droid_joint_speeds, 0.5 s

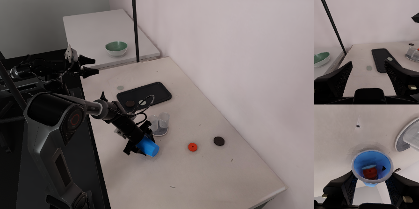R joints 44 99 -45 -51 43 -32, 289 -166 45, 46 -22 -86, 82 48 32, 58. L joints -2 -1 1 5 17 -7, 184 294 165, 97 0 -26, 0 -100 0, 94. Camera 142 -600 702, 29 67 -69, 92 -39 0

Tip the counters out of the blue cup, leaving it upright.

[0.24, 0.18, -0.04, -0.25, 0.43, 0.29, 0.57, 0.00, 0.00, 0.00, 0.00, 0.00, 0.00, 0.00]
